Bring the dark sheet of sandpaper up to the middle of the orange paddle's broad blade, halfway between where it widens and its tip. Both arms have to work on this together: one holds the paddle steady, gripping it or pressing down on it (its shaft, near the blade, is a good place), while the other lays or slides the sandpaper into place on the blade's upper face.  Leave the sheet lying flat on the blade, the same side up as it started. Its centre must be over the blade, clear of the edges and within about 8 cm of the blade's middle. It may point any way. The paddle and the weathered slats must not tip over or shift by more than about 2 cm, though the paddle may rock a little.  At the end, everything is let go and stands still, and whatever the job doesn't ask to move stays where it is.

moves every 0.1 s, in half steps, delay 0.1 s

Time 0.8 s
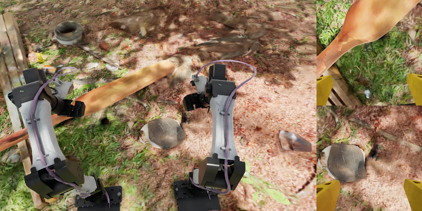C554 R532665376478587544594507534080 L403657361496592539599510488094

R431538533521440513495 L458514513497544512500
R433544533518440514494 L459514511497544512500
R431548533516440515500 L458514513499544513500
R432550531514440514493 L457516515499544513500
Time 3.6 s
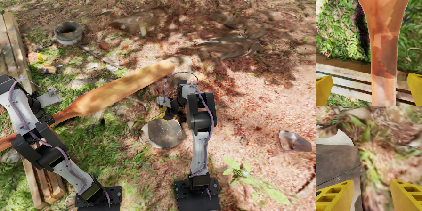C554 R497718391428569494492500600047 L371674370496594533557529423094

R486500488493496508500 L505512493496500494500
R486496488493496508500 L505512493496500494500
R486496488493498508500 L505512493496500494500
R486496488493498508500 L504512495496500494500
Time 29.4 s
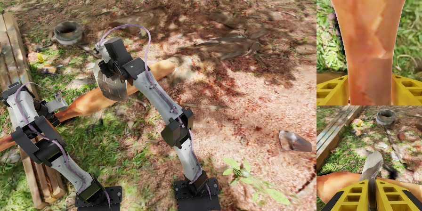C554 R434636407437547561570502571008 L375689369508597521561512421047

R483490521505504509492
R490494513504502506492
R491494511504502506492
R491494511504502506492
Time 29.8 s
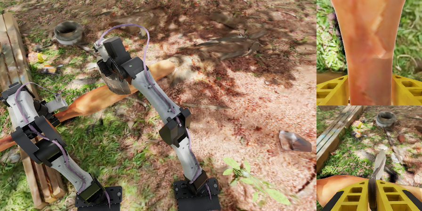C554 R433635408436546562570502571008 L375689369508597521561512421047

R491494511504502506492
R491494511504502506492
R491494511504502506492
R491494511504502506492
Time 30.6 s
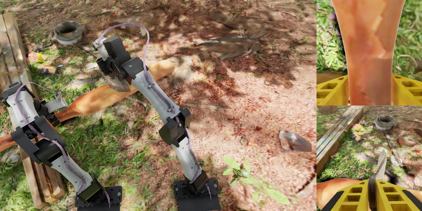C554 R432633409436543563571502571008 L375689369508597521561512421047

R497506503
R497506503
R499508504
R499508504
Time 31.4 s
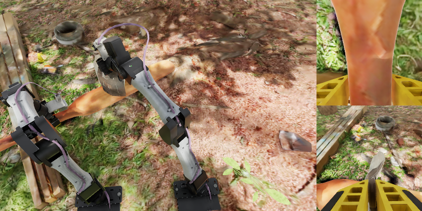C554 R432633409436543563571502570008 L375689369508597521561512421047

R499508502
R497504501
hold
hold
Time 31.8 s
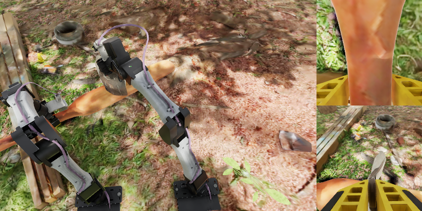C554 R432635410436544563571502570008 L375689369508597521561512421047

R501494498
R501492498
R501492498
R501492498
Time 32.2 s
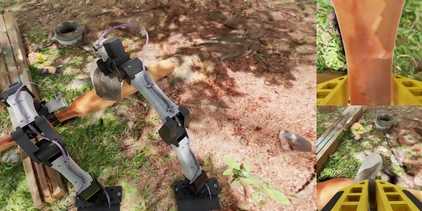C554 R432635410436544563571502570008 L375689369508597521561512421047

R501492498
R501492498
R501490498
R501492498
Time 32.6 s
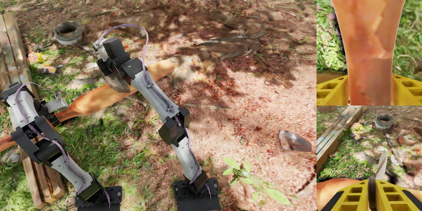C554 R432635410436544563571502570008 L375689369508597521561512421047

R501492498
R501492498
R501492498
R501492498
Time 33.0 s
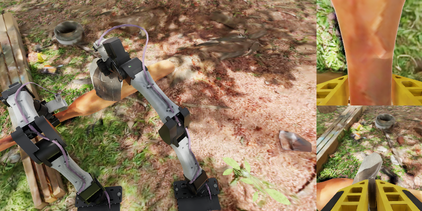C554 R432635410436544563571502570008 L375689369508597521561512421047

R501492498
R501492498
R501492498
R501492498
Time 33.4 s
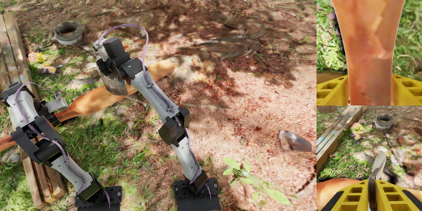C554 R432635410436544563571502570008 L375689369508597521561512421047

R501492498
R501492498
R501492498
R501492498
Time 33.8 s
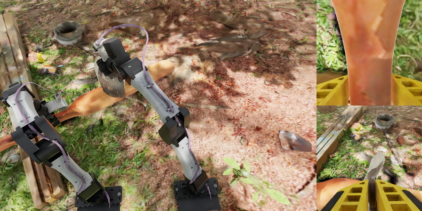C554 R432635410436544563571502570008 L375689369508597521561512421047

R501492498
R501492498
R501492498
R501492498
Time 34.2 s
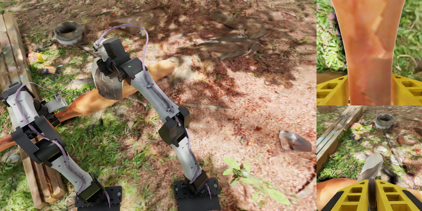C554 R432635410436544563571502570008 L375689369508597521561512421047

R501492498
R501492498
R501492498
R501496498
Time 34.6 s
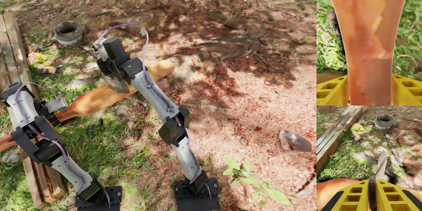C554 R432635410436543563571502570008 L375689369508597521561512421047

hold
hold
hold
hold
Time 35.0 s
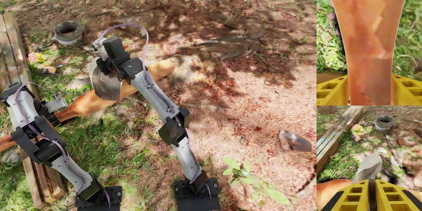C554 R432634410436543564571502570008 L375689369508597521561512421047

hold
hold
hold
hold
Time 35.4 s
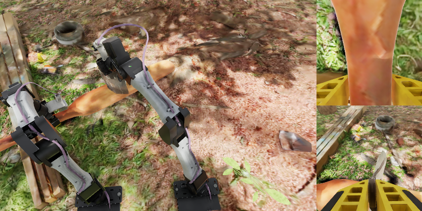C554 R432634410436543564571502570008 L375689369508597521561512421047

hold
hold
hold
hold
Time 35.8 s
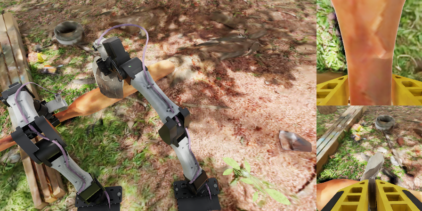C554 R432635410436543564571502570008 L375689369508597521561512421047

hold
hold
R501496498
R501496498
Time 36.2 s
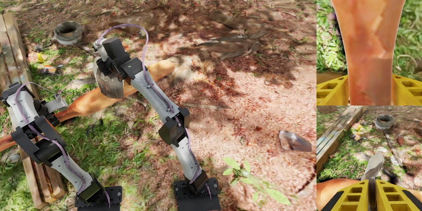C554 R432635410436544563571502570008 L375689369508597521561512421047

R503496499
hold
R501496498
R501494498
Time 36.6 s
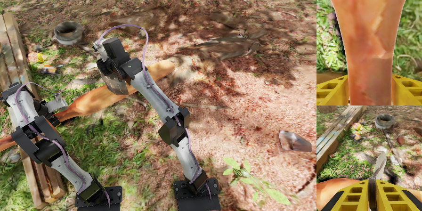C554 R432635410436544563571502570008 L375689369508597521561512421047

R503492499
R501492498
R501492498
R501492498
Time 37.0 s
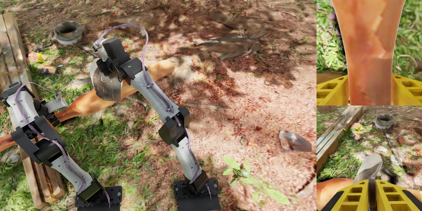C554 R432635410436544563571502570008 L375689369508597521561512421047

R503492499
R501492498
R501492498
R501492498
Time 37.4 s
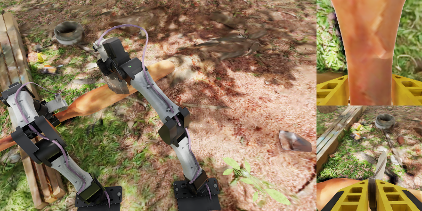C554 R432635410436544563571502570008 L375689369508597521561512421047

R501492498
R501492498
R501492498
R503492499
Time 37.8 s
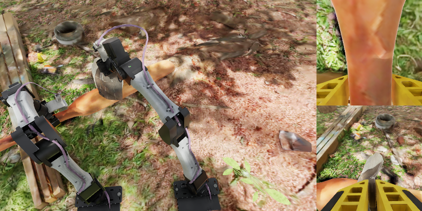C554 R432635410436544563571502570008 L375689369508597521561512421047

R503492499
R501494498
R503492499
R501492498
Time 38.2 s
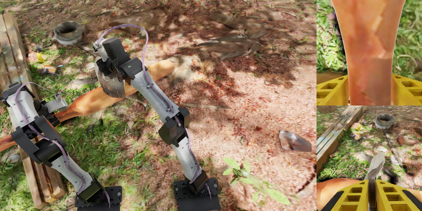C554 R432635410436544563571502570008 L375689369508597521561512421047

R501492498
R503492499
R503492499
R501492498
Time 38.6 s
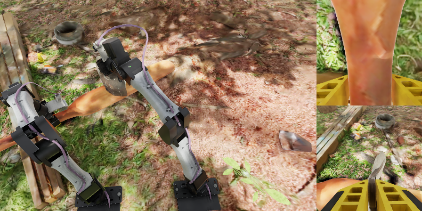C554 R432635410436544563571502570008 L375689369508597521561512421047

R503492499
R503492499
R503494499
R503492499
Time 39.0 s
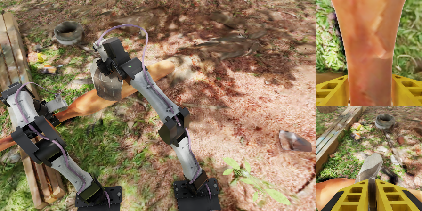C554 R432635410436544563571502570008 L375689369508597521561512421047

R501494498
R501492498
R503492499
R503494499
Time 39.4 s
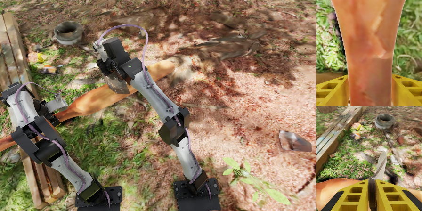C554 R432635410436544563571502570008 L375689369508597521561512421047

R501492498
R501492498
R503492499
R503494499
R503492499
R503492499
R503492499
R503492499
R503492499
R501492498
R503492499
R503494499
R503492499
R503492499
R501492498
R512506513498500499492
R522518526
R535538542495500496492
R546556557492500493492
R540550551494500493492
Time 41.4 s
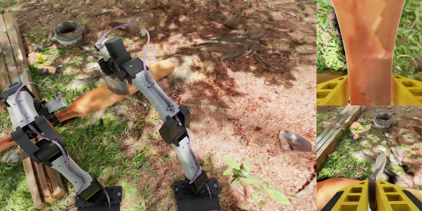C554 R436638414438546563572503569008 L375689369508597521561512421047

R534558548492498493492
R528578548490494492492
R524588548489494491492
R529602557487494488492
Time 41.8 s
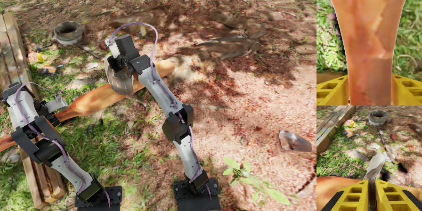C554 R442641419439547564573502568008 L375689369508597521561512421047

R533606563487496488492
R529604557487494488492
R528612554486494488492
R529618552484494487492
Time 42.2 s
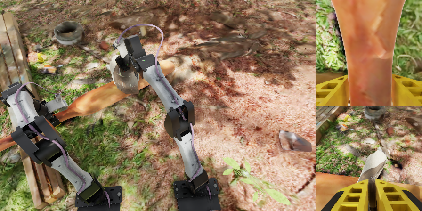C554 R448648427441550563574501568008 L375689369508597521561512421047

R526620549482492486492
R530622549481494488492
R534614548483494489492
R535598542487494490492
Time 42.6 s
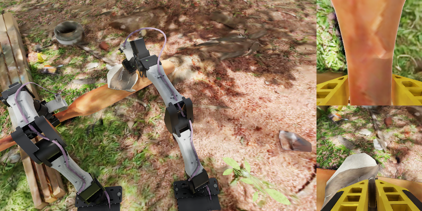C554 R453663436444557560573501568008 L375689369508597521561512421047

R537596543487494490492
R536596540487494490492
R533596537486494492492
R523584522485494494492
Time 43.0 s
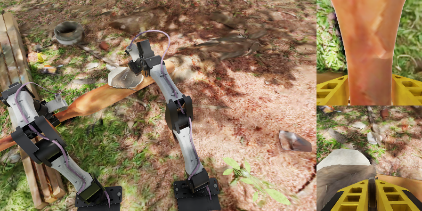C554 R458670442445559559573500568008 L375689369508597521561512421047

R521578517485494494492
R518570514487494495492
R518568514489494496492
R521570513487496495492
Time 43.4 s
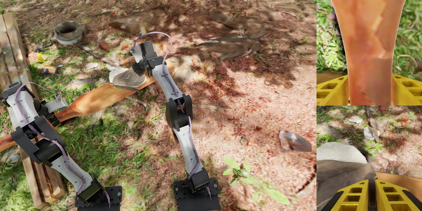C554 R461675445446561558573500568008 L375689369508597521561512421047

R519570512487496495492
R515570510486496497492
R516568509486496497492
R515564506488496497492
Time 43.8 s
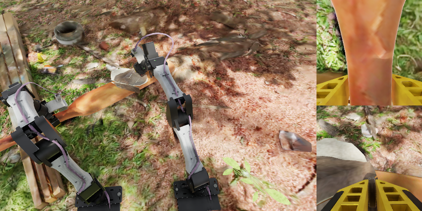C554 R463678447446562557573500568008 L375689369508597521561512421047

R516562509488496497492
R514562508488496497492
R510562506488496497492
R509558504488496497492
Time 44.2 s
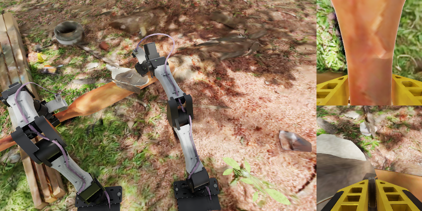C554 R465680448447563557573500569008 L375689369508597521561512421047

R507550503490496498492
R506546500490496498492
R506546500490498498492
R506546500490498498492
R507546503490498498492
R506548500490498498492
R506546500490498498492
R506546500490498498492
R506546502490498498492
R507546503490498498492
R506546500490498498492
R506546500490498498492
R506546500490498498492
R507546503490498498492
R506546502490498498492
R506546500490498498492
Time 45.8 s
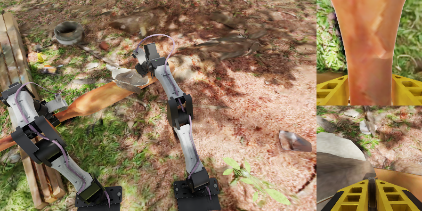C554 R465682448447564556573500569008 L375689369508597521561512421047

R506540500490498498492
R506538500492498499492
R506536500492498499492
R506536500492498499492
R506538500492498499492
R506536500492498499492
R506536500492498499492
R508548501492498499492
R511560504492498499492
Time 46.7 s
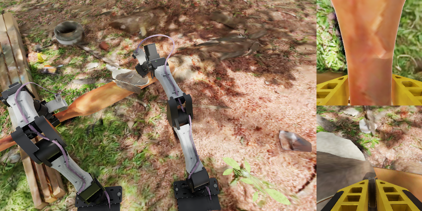C554 R465683448447564556573500569008 L375689369508597521561512421047

R513568505492498499492
R512556507494498500492
R510534508
R506522507
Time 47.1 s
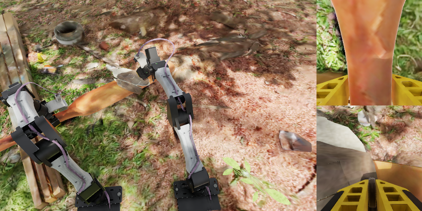C554 R466689448448566554573501568008 L375689369508597521561512421047

R504524501497496501521
R504526500496496500521
R504528500496496500516
R504526500496498500500
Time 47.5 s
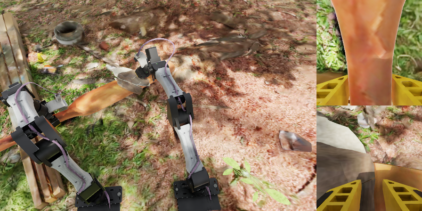C554 R466689449447565555573501569027 L375689369508597521561512421047

R504526500496498500500
R507526499494498500500
R507522499494498500515
R505518498494498500515
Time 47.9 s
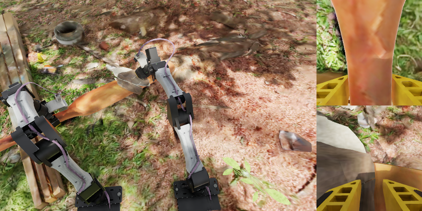C554 R466689449447565555573501569031 L375689369508597521561512421047

R509498493495498502509
R512478487
R519446473
R527414459499498504500
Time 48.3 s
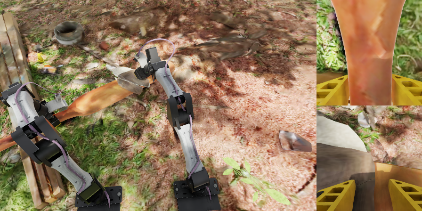C554 R466690449447566554572502569043 L375689369508597521561512421047

R540380438
R553356422506498507500
R558370414504498506500
R560400414
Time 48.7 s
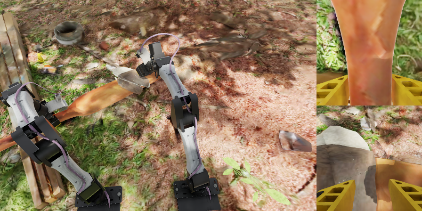C554 R472674441447564555573502568043 L375689369508597521561512421047

R546450434
R529490454492496499500
R517512468490496498500
R514518471488496497500
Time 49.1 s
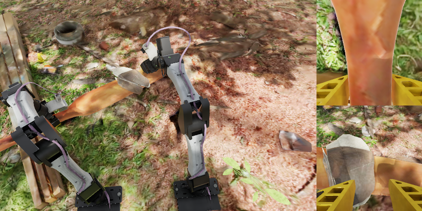C554 R478662433446561558573500568043 L375689369508597521561512421047

R516504472492496499500
R518490471496496500500
R517484473
R514486476
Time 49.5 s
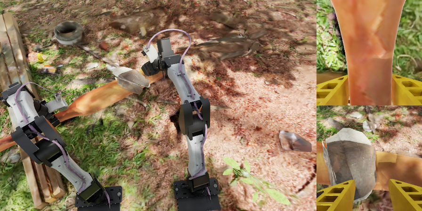C554 R480663431446563556573501569043 L375689369508597521561512421047

R510492480
R507500481495496502500
R507502483493498501500
R509500484496498500500
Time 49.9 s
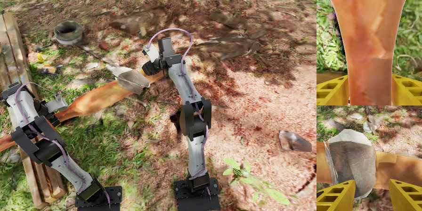C554 R480662430446562556573501569043 L375689369508597521561512421047

R508498486
R508498486
R506498485
R508498486
R508498486
R508498486
R508498486
R508498486
R505496487
